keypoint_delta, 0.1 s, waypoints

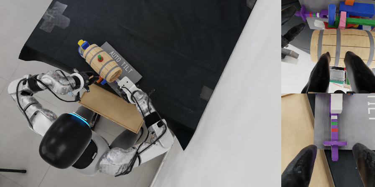R -59 1168 235, -42 81 40, 70 1 71, 49. L -189 1059 269, 53 75 40, -71 15 69, 21. Camera 1220, 0 98 19, 100 0 0

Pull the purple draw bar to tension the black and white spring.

R496510504498499499505498505 L500500501498502501504500494
